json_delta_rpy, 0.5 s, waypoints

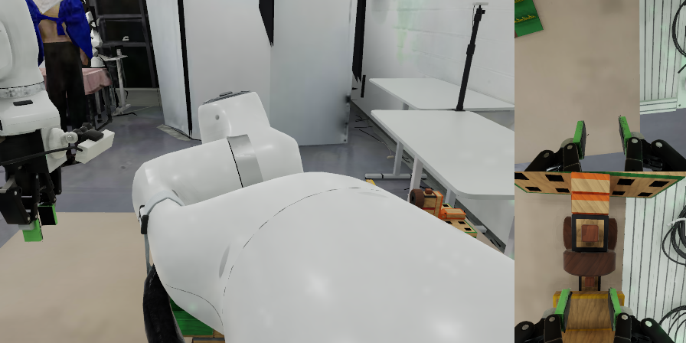R 346 -64 101, 0 -24 -97, -100 0 0, 41. L 399 302 227, 0 0 -100, -100 1 0, 40. Camera -138 -20 528, 93 -1 -36, -1 -100 0

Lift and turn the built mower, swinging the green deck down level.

{"right": {"position": {"x": 1.1, "y": -12.4, "z": -38.3}, "rotation": {"roll": -0.1, "pitch": 0.0, "yaw": 0.0}, "grip": 0.51}, "left": {"position": {"x": -0.1, "y": 0.3, "z": -0.1}, "rotation": {"roll": 0.1, "pitch": 0.1, "yaw": 0.1}}}
